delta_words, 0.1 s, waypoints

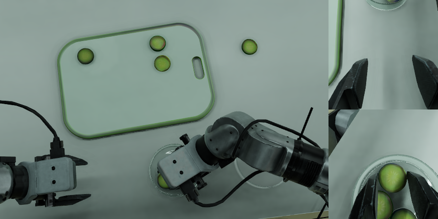R 6 693 43, -60 71 -37, -53 0 85, 31. L -140 653 39, 70 71 7, 11 -1 -99, 48. Camera 711, 0 97 24, 100 0 0

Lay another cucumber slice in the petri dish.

R down 4 near 3 tipnear 1 open 5 L down 1 open 1
